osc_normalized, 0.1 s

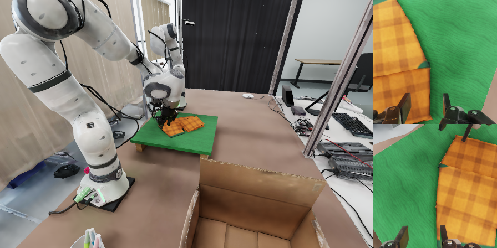R 126 -166 183, -31 24 -92, 59 81 1, 44. L 11 -15 158, 11 -29 -95, -91 -40 1, 44. Camera 456 -922 649, -22 84 -49, 97 25 0

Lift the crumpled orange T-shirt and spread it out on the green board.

[-0.002, 0.002, -0.022, -0.001, 0.001, 0.010, 0.00, -0.001, -0.001, -0.015, 0.002, -0.003, 0.000, -0.01]
